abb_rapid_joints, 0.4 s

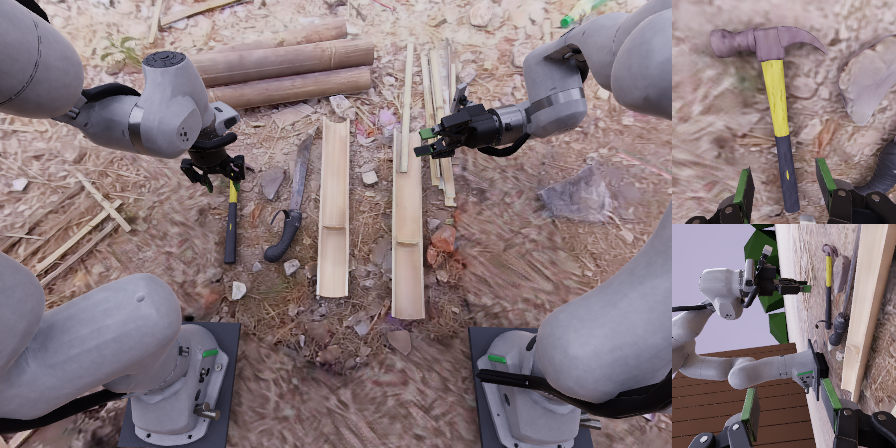R joints -5 42 -3 -114 70 80 -67, 463 -150 182, -26 97 0, 0 0 -100, 60. L joints 30 13 -32 -148 12 149 -16, 396 317 87, -17 -1 -99, 9 -100 -1, 61. Camera -22 19 858, 39 2 -92, 2 -100 -2
T_ROB_R: MoveAbsJ [-5.2,41.9,-2.6,-114.1,70.3,79.8,-66.5], vmax, fine, tool0;
T_ROB_R: g_MoveTo 60.2;
T_ROB_L: MoveAbsJ [30.3,12.9,-31.9,-147.9,11.6,148.8,-16.0], vmax, fine, tool0;
T_ROB_L: g_MoveTo 60.7;

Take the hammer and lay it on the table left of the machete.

T_ROB_R: g_MoveTo 60.1;
T_ROB_L: MoveAbsJ [32.8,4.9,-35.9,-146.7,2.3,140.9,-9.2], vmax, fine, tool0;
T_ROB_L: g_MoveTo 60.5;
